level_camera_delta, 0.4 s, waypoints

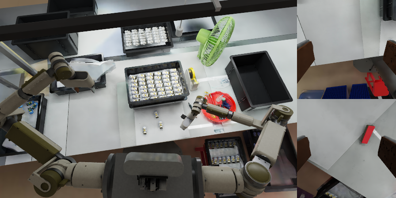R 261 1206 294, 0 100 -1, 65 1 76, 84. L -361 817 389, 0 100 2, 100 0 -3, 84. Camera 1273, -1 93 38, 100 2 0

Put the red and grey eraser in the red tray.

R526501533501535500500 L500500500
